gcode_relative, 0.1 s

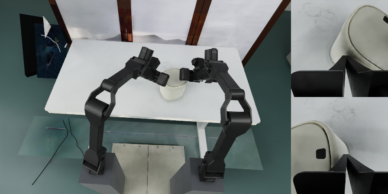R 459 -173 118, 45 38 -81, 21 -92 -32, 0. L 444 -16 120, 37 -56 -74, -58 -76 29, 1. Camera -161 36 864, 54 2 -84, 6 -100 2

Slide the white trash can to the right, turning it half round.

T1 G91 G1 X1.2 Y-2.1 Z0.0 A0.1 B0.4 C-0.3 S0.0
T2 G91 G1 X-1.6 Y-2.7 Z-0.2 A-0.2 B-0.2 C-0.3 S0.0
